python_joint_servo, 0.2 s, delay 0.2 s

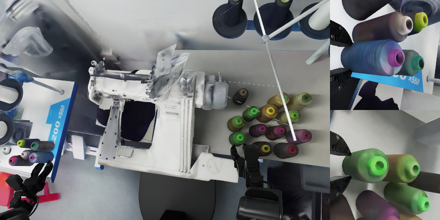R joints 30 -19 -18 -132 -11 64 19, 324 -355 57, 57 9 -81, 15 -99 0, 36. L joints 55 41 27 -85 51 -1 -14, 198 633 21, 73 16 -67, 21 -98 0, 39. Camera 296 -195 1051, 19 18 -97, 5 -98 -17
right.servo_j([0.522, -0.335, -0.317, -2.309, -0.191, 1.110, 0.330])
right.gripper.move(0.036)
left.servo_j([0.963, 0.711, 0.471, -1.484, 0.893, -0.019, -0.253])
left.gripper.move(0.039)

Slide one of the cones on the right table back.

right.servo_j([0.370, -0.342, -0.213, -2.139, -0.167, 1.076, 0.296])
right.gripper.move(0.035)
left.servo_j([0.845, 0.780, 0.418, -1.501, 0.908, 0.079, -0.185])
